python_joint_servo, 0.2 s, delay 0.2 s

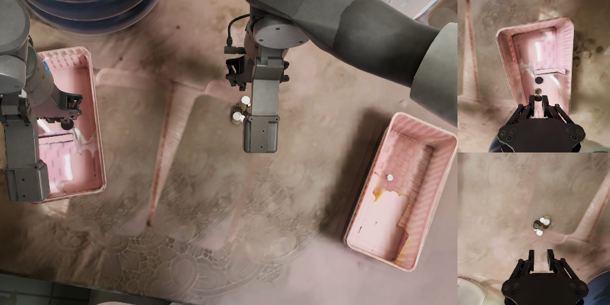R joints 100 12 -118 -81 -2 -33 61, 415 -25 84, -1 0 -100, -17 99 0, 22. L joints -112 63 128 -120 10 -25 -68, 309 244 95, 0 0 -100, -18 98 0, 13. Camera 145 25 847, 20 -4 -98, 16 -98 8
right.servo_j([1.748, 0.209, -2.053, -1.415, -0.033, -0.578, 1.067])
right.gripper.move(0.022)
left.servo_j([-1.958, 1.102, 2.239, -2.090, 0.166, -0.432, -1.191])
left.gripper.move(0.013)

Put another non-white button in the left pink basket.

right.servo_j([1.735, 0.199, -2.064, -1.400, -0.050, -0.578, 1.049])
right.gripper.move(0.021)
left.servo_j([-1.939, 1.094, 2.249, -2.084, 0.191, -0.423, -1.166])
left.gripper.move(0.010)
